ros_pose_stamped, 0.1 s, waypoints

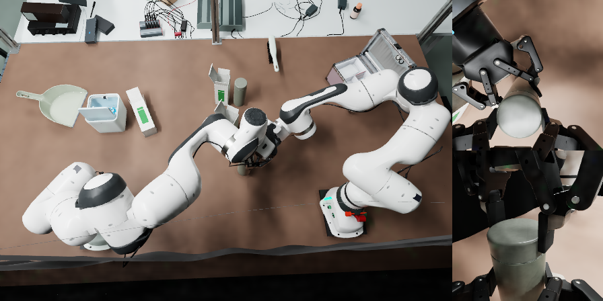R 176 -102 102, -58 75 -30, 79 61 0, 62. L 178 -103 162, 0 0 -100, -100 -6 0, 61. Camera -217 7 1226, 38 -2 -93, -5 -100 1
right_pose: {position: {x: 0.1762, y: -0.1019, z: 0.1023}, orientation: {x: -0.354, y: -0.726, z: -0.261, w: 0.529}}
right_gripper: {position: 0.0622}
left_pose: {position: {x: 0.1783, y: -0.1032, z: 0.1621}, orientation: {x: -0.730, y: 0.684, z: 0.002, w: 0.000}}
left_gripper: {position: 0.0611}

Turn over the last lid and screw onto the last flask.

right_pose: {position: {x: 0.1757, y: -0.1018, z: 0.1025}, orientation: {x: -0.354, y: -0.727, z: -0.257, w: 0.530}}
right_gripper: {position: 0.0218}
left_pose: {position: {x: 0.1799, y: -0.1042, z: 0.1623}, orientation: {x: -0.724, y: 0.690, z: 0.000, w: 0.000}}
left_gripper: {position: 0.0203}
